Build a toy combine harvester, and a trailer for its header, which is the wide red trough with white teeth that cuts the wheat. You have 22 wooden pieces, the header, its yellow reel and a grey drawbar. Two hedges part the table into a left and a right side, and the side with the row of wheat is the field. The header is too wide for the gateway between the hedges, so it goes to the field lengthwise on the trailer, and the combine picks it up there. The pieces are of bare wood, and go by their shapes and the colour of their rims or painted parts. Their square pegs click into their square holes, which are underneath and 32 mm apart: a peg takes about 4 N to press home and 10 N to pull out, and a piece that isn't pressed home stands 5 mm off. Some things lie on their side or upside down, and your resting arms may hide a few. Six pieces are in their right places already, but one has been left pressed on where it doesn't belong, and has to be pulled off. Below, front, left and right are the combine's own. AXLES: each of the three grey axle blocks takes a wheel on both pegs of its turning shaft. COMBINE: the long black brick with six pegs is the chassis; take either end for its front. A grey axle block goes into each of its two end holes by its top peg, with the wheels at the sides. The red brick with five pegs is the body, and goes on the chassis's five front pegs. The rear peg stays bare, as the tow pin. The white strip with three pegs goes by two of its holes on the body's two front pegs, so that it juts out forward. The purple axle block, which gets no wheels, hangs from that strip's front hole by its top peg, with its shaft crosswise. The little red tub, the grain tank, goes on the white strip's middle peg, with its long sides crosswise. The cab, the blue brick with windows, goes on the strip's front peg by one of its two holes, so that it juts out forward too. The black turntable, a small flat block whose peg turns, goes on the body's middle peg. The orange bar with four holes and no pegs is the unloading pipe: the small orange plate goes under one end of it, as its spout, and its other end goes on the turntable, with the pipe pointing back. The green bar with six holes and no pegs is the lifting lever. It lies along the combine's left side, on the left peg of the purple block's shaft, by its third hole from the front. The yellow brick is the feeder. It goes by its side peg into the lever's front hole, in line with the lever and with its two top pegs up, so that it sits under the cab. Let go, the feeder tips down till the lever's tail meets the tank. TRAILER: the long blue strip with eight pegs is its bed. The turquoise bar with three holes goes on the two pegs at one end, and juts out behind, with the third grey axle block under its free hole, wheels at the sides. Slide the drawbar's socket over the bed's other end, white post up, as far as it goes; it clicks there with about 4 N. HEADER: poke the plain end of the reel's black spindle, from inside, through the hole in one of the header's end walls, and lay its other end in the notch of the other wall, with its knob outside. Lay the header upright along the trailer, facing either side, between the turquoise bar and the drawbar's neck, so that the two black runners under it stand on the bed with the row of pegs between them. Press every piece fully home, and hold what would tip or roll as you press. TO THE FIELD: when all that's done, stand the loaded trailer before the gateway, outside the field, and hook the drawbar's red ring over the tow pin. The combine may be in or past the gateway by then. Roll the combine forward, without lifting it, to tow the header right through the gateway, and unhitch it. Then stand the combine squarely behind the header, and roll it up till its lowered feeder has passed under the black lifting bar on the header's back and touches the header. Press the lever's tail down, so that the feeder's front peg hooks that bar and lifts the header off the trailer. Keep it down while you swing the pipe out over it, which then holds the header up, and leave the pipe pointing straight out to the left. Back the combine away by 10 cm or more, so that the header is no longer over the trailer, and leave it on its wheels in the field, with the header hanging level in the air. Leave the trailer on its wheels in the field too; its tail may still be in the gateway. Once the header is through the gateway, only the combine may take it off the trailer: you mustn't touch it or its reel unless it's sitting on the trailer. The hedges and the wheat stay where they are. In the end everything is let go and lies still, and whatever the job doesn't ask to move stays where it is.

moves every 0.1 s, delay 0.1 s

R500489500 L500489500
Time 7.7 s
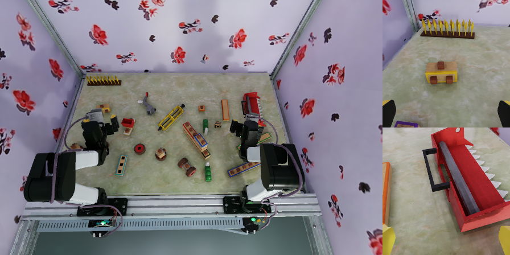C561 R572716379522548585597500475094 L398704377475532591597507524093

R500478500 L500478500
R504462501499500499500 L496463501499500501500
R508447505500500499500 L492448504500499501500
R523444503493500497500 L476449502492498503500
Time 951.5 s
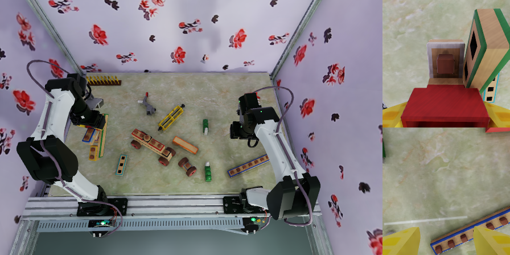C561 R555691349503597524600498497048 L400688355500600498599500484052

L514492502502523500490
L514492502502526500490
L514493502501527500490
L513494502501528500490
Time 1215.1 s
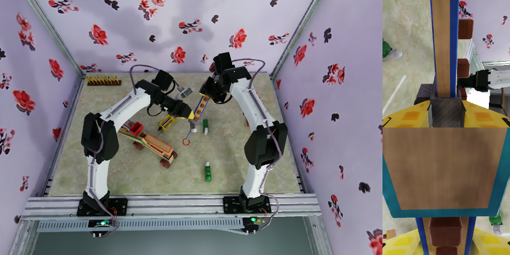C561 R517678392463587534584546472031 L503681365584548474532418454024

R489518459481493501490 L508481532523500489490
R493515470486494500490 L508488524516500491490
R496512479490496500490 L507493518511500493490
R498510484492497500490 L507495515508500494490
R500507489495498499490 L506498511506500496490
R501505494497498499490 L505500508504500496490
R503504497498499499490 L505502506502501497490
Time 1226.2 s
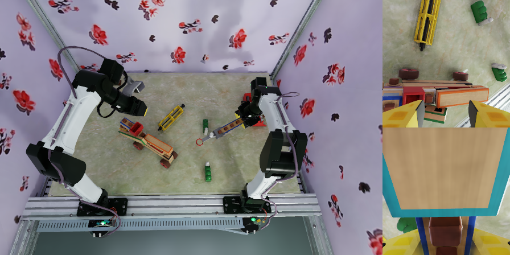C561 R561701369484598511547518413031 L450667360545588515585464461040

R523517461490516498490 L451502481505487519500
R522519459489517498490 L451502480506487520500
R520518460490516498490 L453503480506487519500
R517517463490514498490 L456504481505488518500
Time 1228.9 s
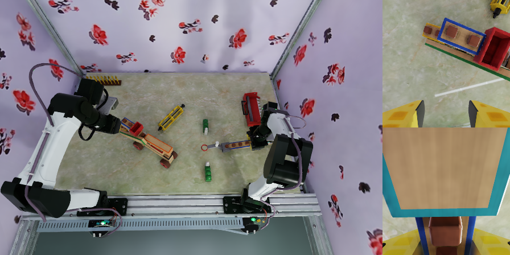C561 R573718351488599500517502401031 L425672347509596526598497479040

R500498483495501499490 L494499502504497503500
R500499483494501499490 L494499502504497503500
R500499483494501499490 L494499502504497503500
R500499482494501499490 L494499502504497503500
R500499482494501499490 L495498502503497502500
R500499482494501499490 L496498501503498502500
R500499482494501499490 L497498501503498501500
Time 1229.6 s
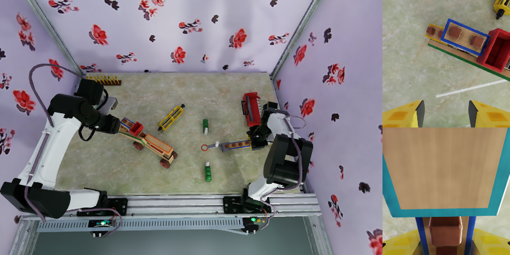C561 R573718351488599500517502401031 L424672347507596527598498480040

R500499483494501499490 L496498501503498501500
R500498483495501499490 L497498501503498501500
R499499485495501500490 L497498501503498501500
R499499486495501501490 L497499501502498501500
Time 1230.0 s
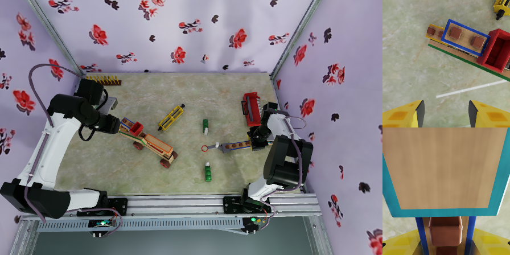C561 R573717350489599500517502401031 L424672347507596527598498480040

R499500487495501501490 L497499501502498501500
R499500487494501501490 L497499501502498502500
R498500487494501501490 L497499501502498501500
R498500487495501501490 L497499501502498501500
R498500487495501501490 L497499501502498501500
R498500487495501501490 L497499501502498501500
R498500487495501501490 L497499501502498501500
R498500487495501501490 L497499500502499501500
R498499488495501501490 L497498500
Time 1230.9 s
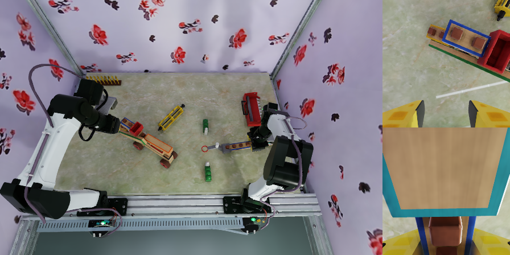C561 R573717349489599499516501401031 L424672347507596528598499481040

R499499491496501500490 L498499500
R500499495
R500500497
hold
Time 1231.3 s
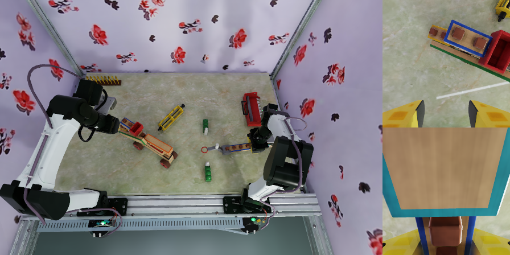C561 R573717347488599496516498401031 L423672347506596529598499481040

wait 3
R500504499
R500509499
R499509499
R500510502
R501511506
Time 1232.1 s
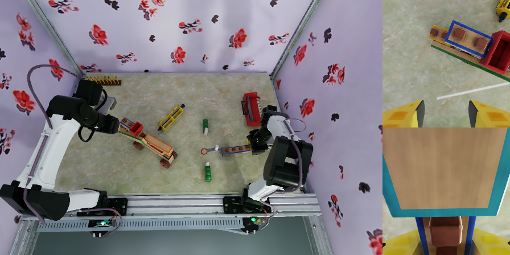C561 R573719345488599493515495401031 L423672347506595529598499482040

R501512508
R501513508
R502513509
R502514509
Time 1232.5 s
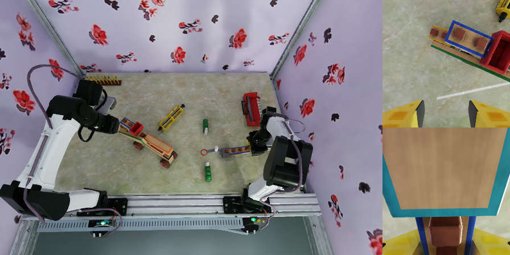C561 R573720344488599493515495401031 L423672347506595529598499482040

R502512509
R502511509
R501510508
R501510508
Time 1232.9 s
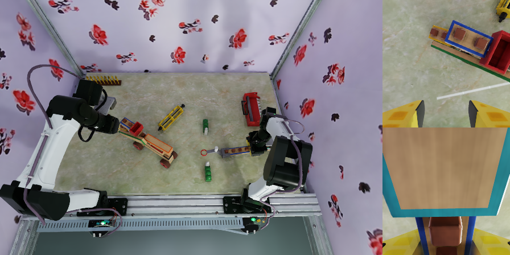C561 R573721344489599495515496401031 L423672347506595529598499482040

R501510507
R501509507
R501509507
R501509507
R501509507
R501509507
R501508506
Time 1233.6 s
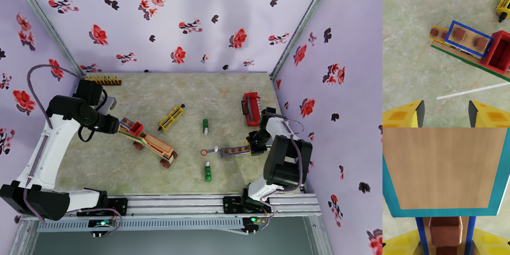C561 R573722345488599494515496401031 L423672347506595529598499482040

R501504505
R499503503
R499503503
R499503503
R499503503
R499503503
R499503503
R499502503
R499502502
R500502502
R500502502
R500502502
R499502502
R499502502
R500502502
R500502502
R500502502
R499502502501500501518
R499502502501500501518
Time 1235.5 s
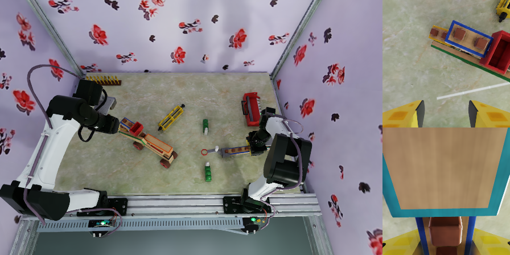C561 R573723345489599494515496401031 L423672347506595529598499482040

R499502502501500501516
R498499499
R497498497
R497498496
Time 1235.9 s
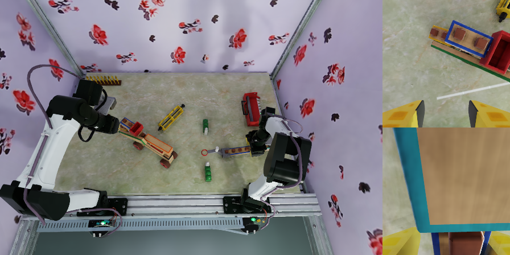C561 R574724347490599497515498401048 L423672347506595529598499482040

R498490496
R499482496
R500472496
R502462497
R503454498499499501500
R503450497499498500500
R502452504501491500500
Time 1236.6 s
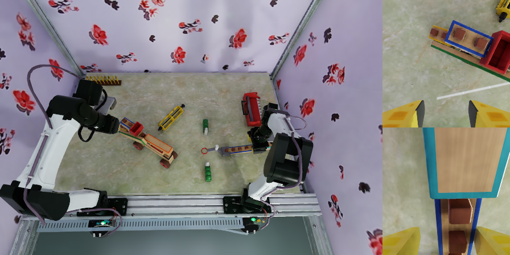C561 R575717349490599496514498401048 L423672347506595529598499482040

R502457508503484499500
R501466513503478499483
R500475515503474498483
R500483517502473498491
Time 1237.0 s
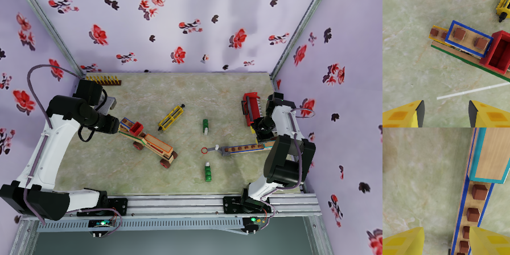C561 R577706356491600503526505404036 L423672347506595529598499482040

R498487519502471497500
R497488521502470496500
R498488523503470495500
R498489524504470495500
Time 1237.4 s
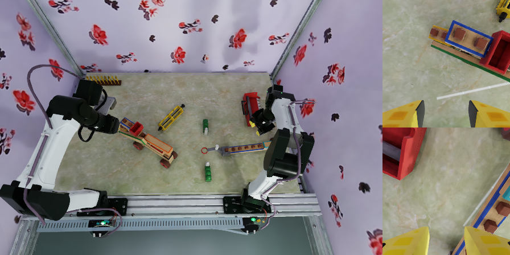C561 R577704365493600506549509413031 L423672347506595529598499482040

R499490524504471494500
R498491526505471494500
R498491529506470493500
R498492532507470493500
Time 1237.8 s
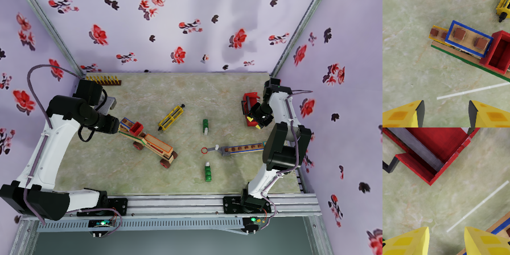C561 R576704373494599509570510430031 L423672347506595529598499482040

R498493534507470493500
R497494535508471493500
R497494536509471492500
R496495536509471492500
